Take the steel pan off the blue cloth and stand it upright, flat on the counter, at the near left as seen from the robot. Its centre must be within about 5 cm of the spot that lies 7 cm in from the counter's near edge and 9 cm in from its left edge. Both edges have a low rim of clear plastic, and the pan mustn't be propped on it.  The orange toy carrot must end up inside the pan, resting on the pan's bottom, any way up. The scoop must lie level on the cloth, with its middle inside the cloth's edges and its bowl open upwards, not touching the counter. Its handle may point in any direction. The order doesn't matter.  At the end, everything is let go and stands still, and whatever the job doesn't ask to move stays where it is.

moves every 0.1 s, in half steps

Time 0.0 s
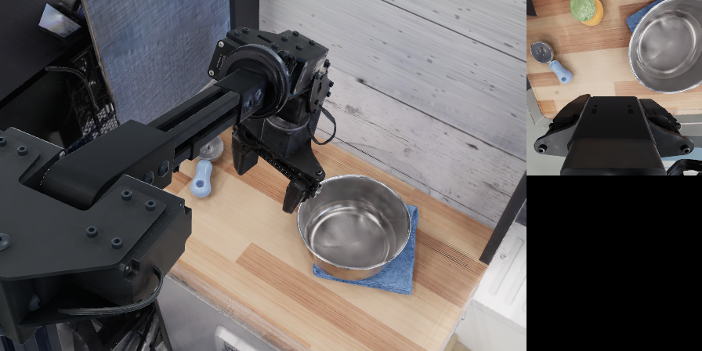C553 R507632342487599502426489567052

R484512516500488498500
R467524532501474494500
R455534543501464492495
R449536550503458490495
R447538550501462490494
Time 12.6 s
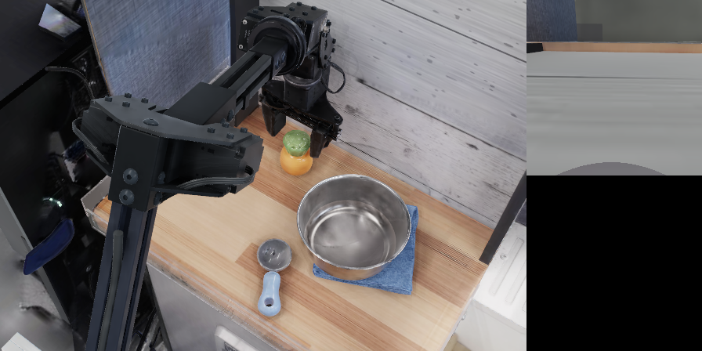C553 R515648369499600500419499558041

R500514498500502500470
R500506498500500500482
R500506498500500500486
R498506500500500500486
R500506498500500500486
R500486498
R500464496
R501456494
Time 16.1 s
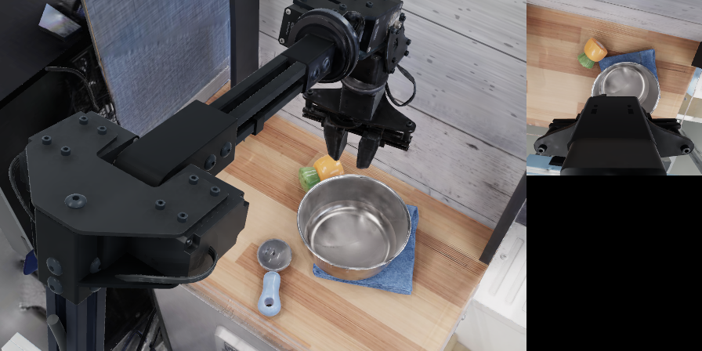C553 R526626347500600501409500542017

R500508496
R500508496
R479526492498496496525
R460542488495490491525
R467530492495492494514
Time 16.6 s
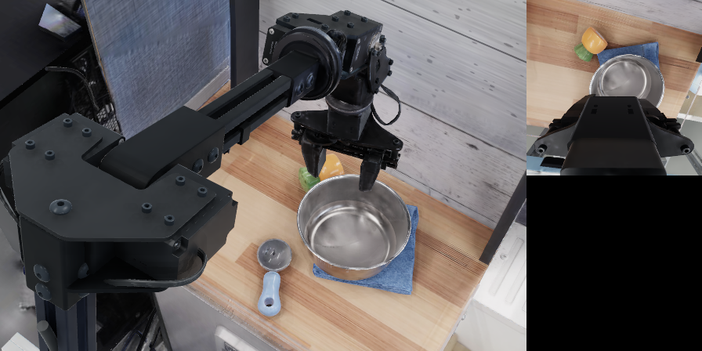C553 R523631344503600498408504538041

R466524500497492494496
R470530497499492492495
R467532494497492492500
R471526495497494494500
R478520498500496496500
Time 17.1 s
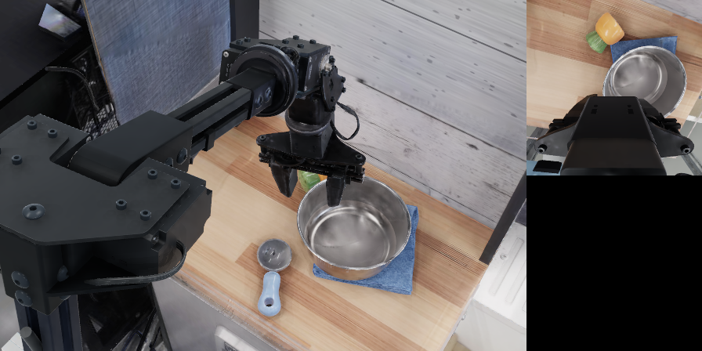C553 R517636343509600496406510533037

R484518498497494494495
R488518499497494492495
R490516499499494494500
R490518499499494494500
R492518499497494494500
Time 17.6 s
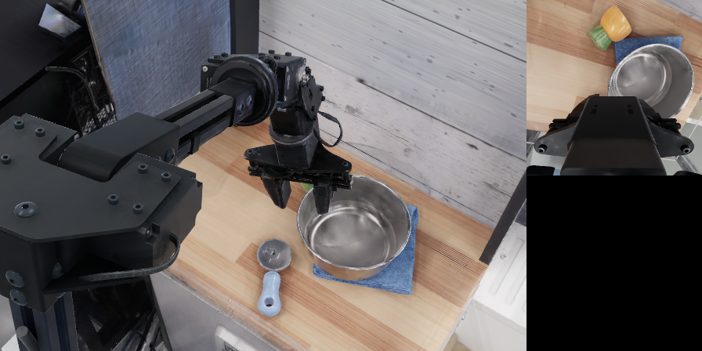C553 R515639342515599495406516529033

R490516499497494494500
R492512499
R492508501
R496506500
R496506500
R498506502
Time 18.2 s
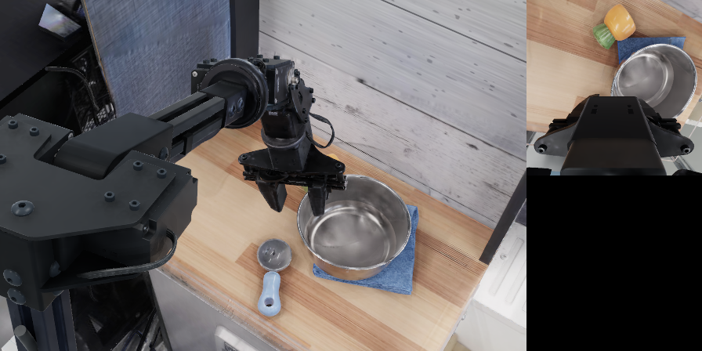C553 R514640342518598494405518527033

R498504500
R498504500
R498504498
hold
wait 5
R502516502
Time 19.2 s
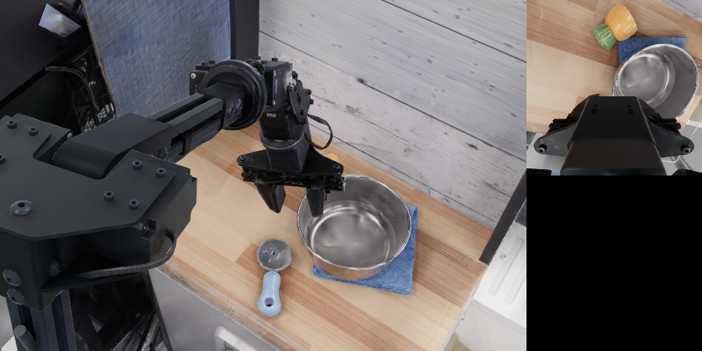C553 R514641343518598495405518527033

R506530503
R508538497
R508538495
R506522497500502500467
R504508496500502502467
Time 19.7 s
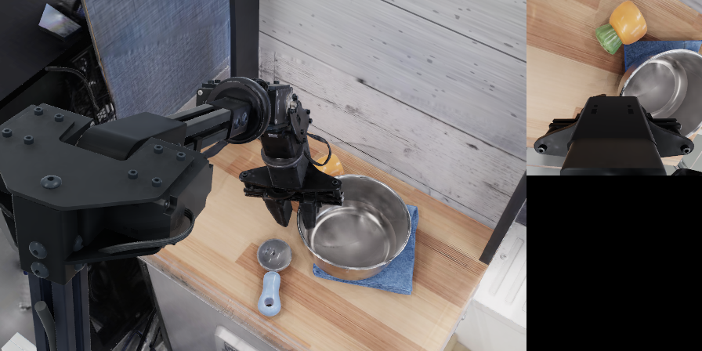C553 R514648343518598495405518526011

R504500498500502500482
R504498498
R504500498
hold
R502478500
R500458500
R498454500
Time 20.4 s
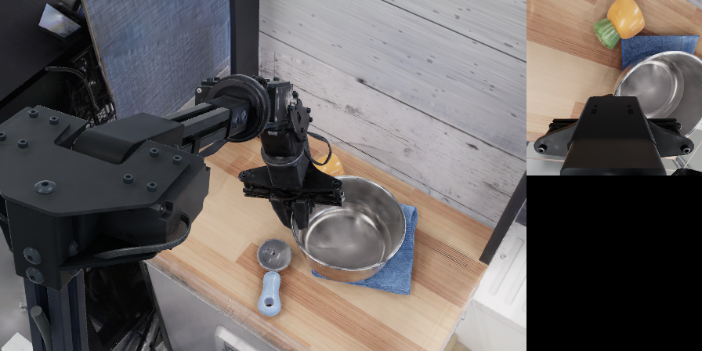C553 R514646342517598493405519526004

R497450506
R497466510
R499482508
R501490506
R500490504
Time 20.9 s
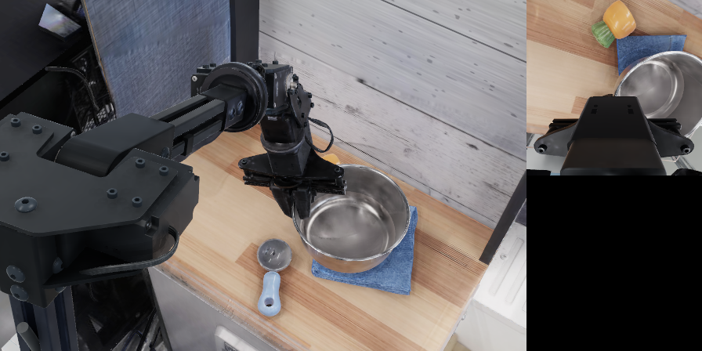C553 R514642342518598493406519527004

R500490504
R500492504
R500496504
hold
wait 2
R472488505500492500497
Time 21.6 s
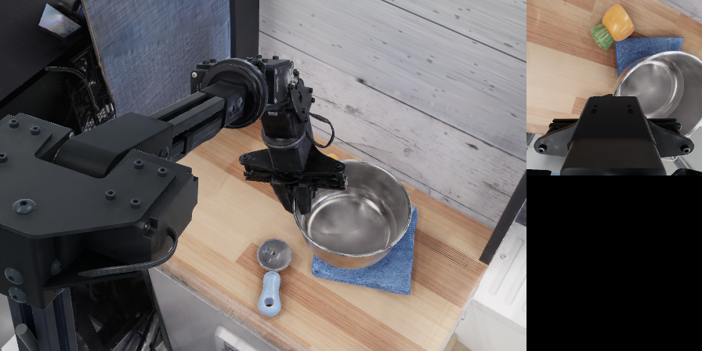C553 R514640342518598494406519527004

R447478508500484502497
R427480512500484502497
R419492511500486500497
R416500505498488500497
R444502500498492500497
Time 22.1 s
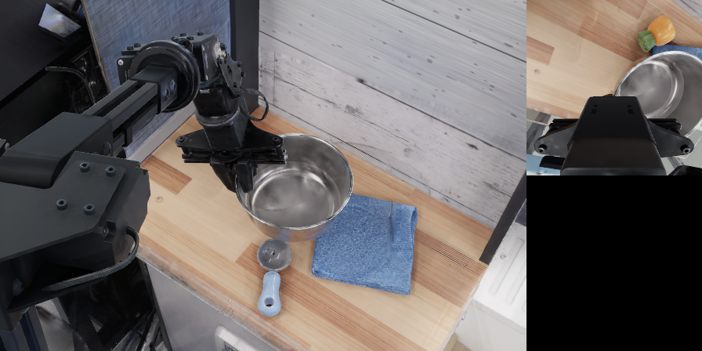C553 R499636346519598498403519516004

R446502502498490500497
R432502502496490500497
R420500505498486500497
R444502502498488500497
R446504502498490500497
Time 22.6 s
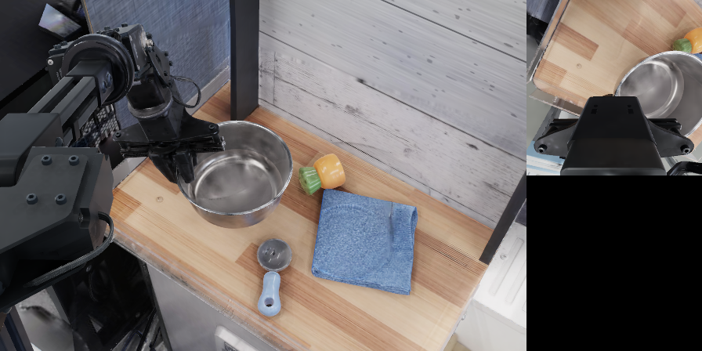C553 R485635348519598499402519508004

R434506503498492500497
R426508504498490500497
R434524503498484500497
R446536506498482500497
R468532504498488500497
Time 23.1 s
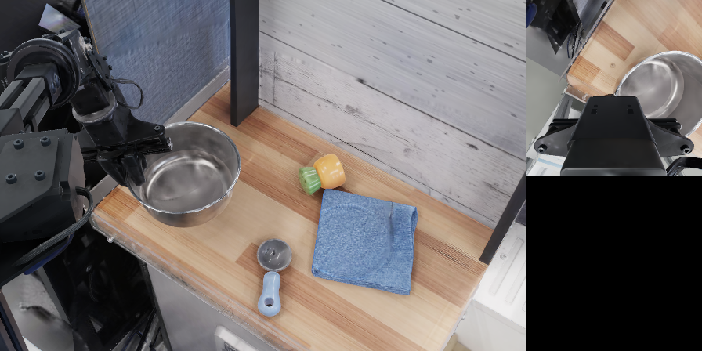C553 R472638349519598499402519498004

R488536501498492500497
R502538502500494500497
R506540499500496498497
R505538493498496498497
R503530494
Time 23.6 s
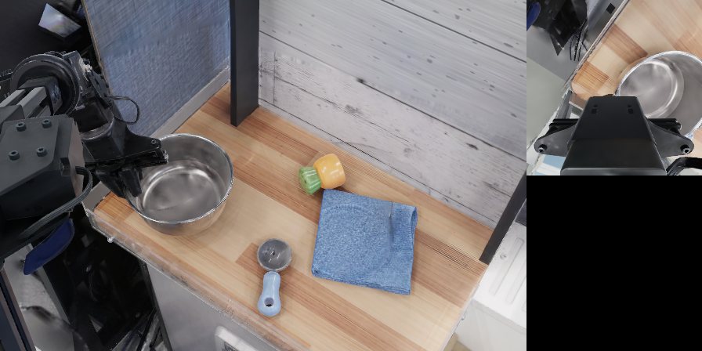C553 R470645350518598501402518495004

R506526495
R506524495
R505524493
R508524495
R508522495
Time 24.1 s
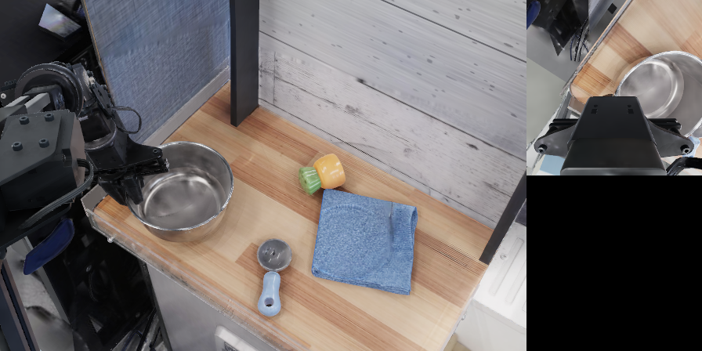C553 R470648350517598502402517495004

R508516495498498498522
R506510495500498498522
R505510493498498498515
R506508495
R505510493
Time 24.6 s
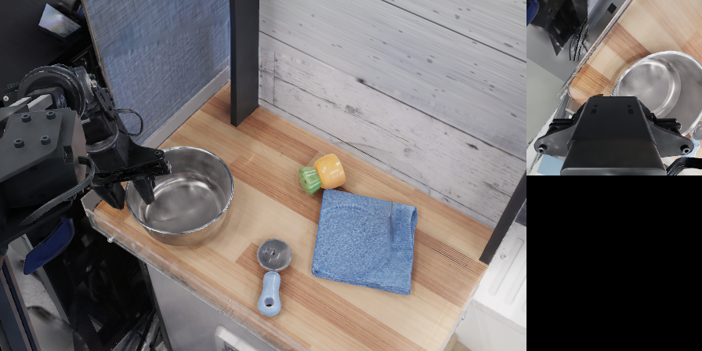C553 R471649351518598502402518494024

R505508493
R503508494
R502506498
hold
hold
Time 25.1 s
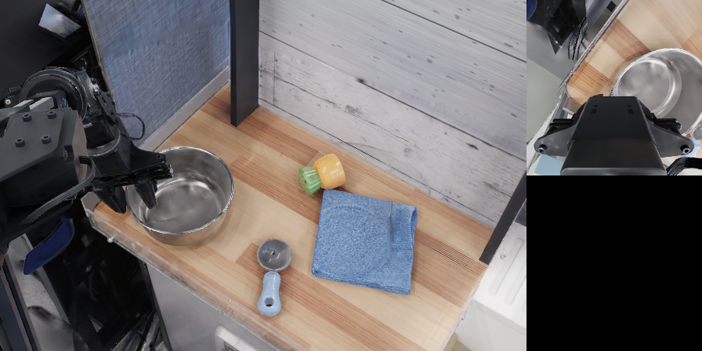C553 R471650350518598501402518494024

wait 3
R496478500
R494458501500502500500
R498456502502518502500
R503458508507532505500
R526468513507540507505
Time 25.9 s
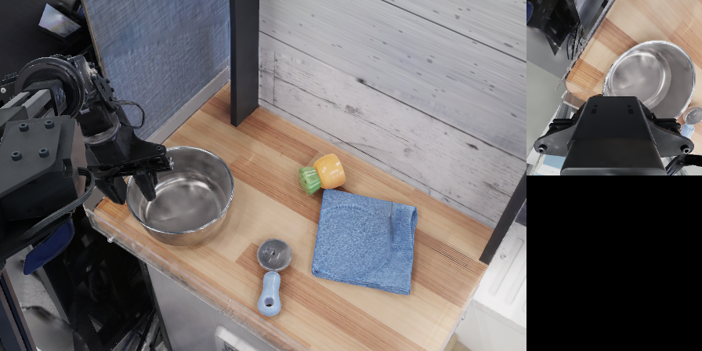C553 R472644349518598499402518504025

R544474515505542508505
R564480517505542508506
R570488518503540508500
R554492512501528506500
R552496514503532506505
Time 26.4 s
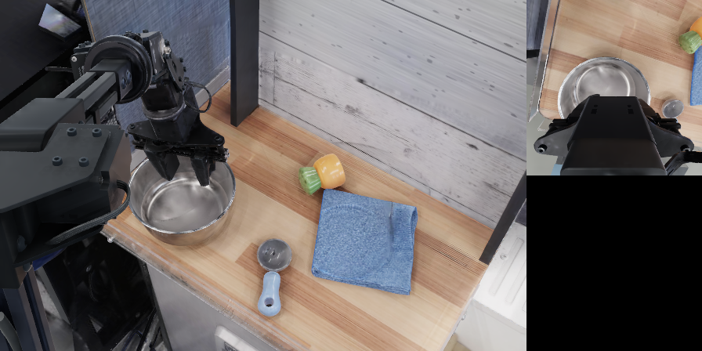C553 R487641353514599498406514532033

R558498516503538508500
R568498518503544508506
R574498518503546508500
R572498518503544508506
R572498518505544508500
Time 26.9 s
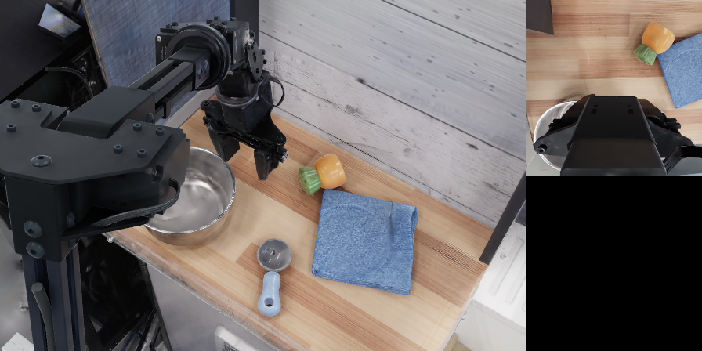C553 R503641357509600498422508562042

R574500516503542508505
R568498514503536506500
R554498514503528506500
R542500511503524506500
R534500512503522506500
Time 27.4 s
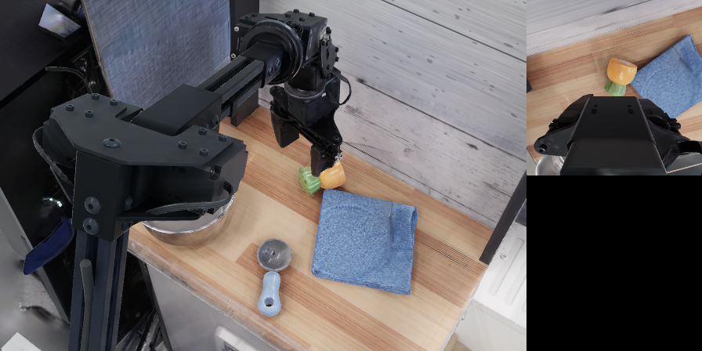C553 R517642360505600498439505579046

R527500509501520506500
R523500507502518504500
R517500506502514504500
R511498507502512504500
R507500509502516504506
